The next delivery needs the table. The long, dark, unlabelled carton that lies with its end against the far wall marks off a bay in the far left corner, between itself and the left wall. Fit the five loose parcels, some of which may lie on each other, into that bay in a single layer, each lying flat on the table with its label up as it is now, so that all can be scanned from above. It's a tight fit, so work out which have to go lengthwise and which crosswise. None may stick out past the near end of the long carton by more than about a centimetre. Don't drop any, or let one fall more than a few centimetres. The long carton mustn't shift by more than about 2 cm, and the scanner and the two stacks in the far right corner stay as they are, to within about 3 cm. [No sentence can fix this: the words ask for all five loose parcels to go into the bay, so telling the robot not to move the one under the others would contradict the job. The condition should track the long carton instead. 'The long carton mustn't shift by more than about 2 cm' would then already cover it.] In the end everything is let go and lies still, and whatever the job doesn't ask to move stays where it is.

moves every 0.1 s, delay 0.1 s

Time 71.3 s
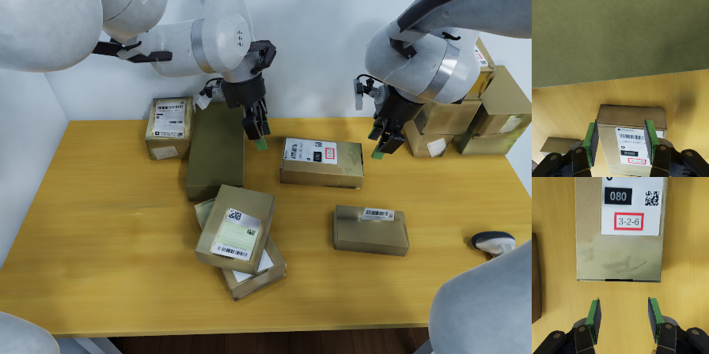C549 R564659405478597503506498600056e573520313 L499658409525595482515514598055e436536328

R506505493498504504500 L509506507502494502500
R506505493498504504500 L509507507502495502500
R504504493498503504500 L508505506502496502500
R501503492499502504500 L506504506502496502500
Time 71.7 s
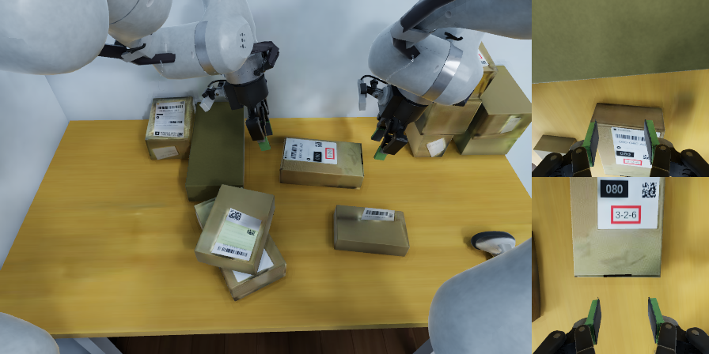C549 R566660405477597503508499600056e573520314 L501659410525595482512515598055e437537328

R499502492499502504500 L504502505502497502500
R498501492499502503500 L502501504503497502500
R498501492499501503500 L502501503503497502500
R498501492499501503500 L502501503503497502500
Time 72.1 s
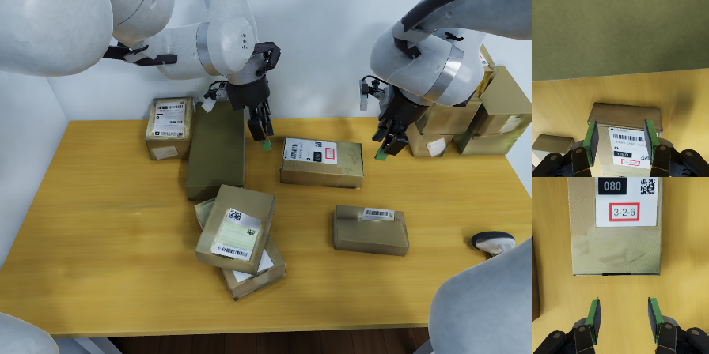C549 R566660405477597503509499600056e573520314 L501659411525595483512515598055e437538329

R498501492499501503500 L502501502502497502500
R498501492499501503500 L502501502502498502500
R498501492499501503500 L502501502502498502500
R498501492499501503500 L502501502502498502500
R499501492 L502501502502498502500
R500500493 L502501502502498502500
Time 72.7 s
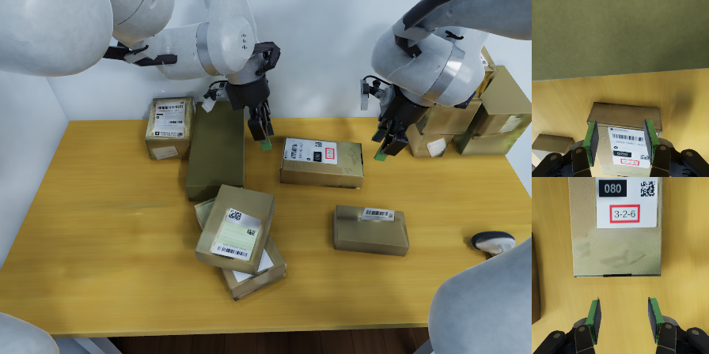C549 R566660405475597503509499600056e574520314 L501659411525595483511515598055e437538329

R499500493 L502501502502498502500
R498500494 L502500502502498501500
R498500494
R498500494
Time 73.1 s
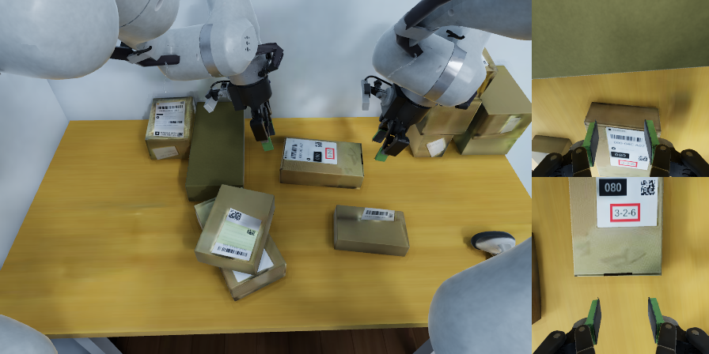C549 R566660405475597503510499600056e574520314 L502660411524596484510514599055e439538329

R498500494 L498499500
R498500494 L498499500
R498500494
R499499495
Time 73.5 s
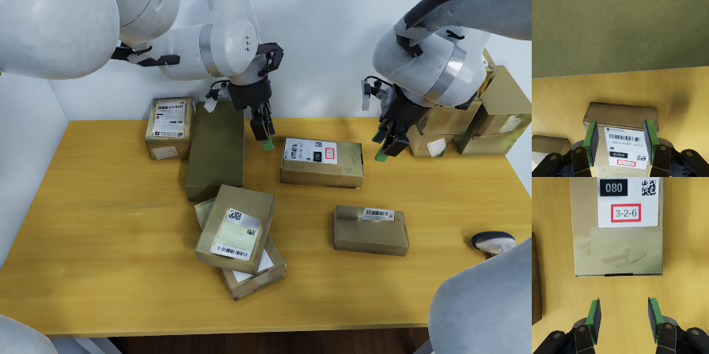C549 R566661404474597503510500600056e574520314 L502660412525596485509513599055e439538329

R499498496
R500498498 L499499498
R500497499 L499499498
R500497499 L499499498
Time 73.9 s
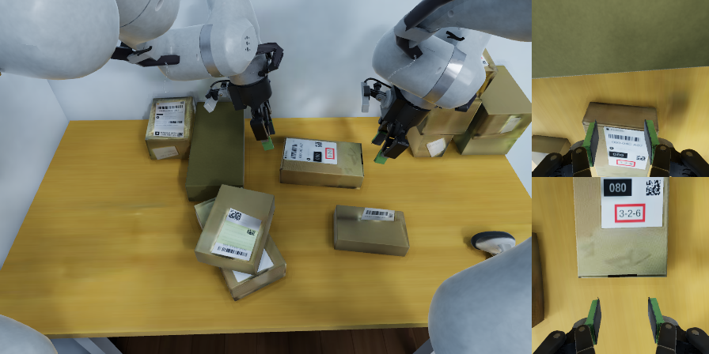C549 R566661404474597502510500600056e574520314 L502660412525596485509513599055e439538329

R500497499 L499499498
R500501499 L499503498
R499505500 L499507498
R499516500 L500519499
R498527502 L501530499
R497536504 L503538499
R496541506 L505541499
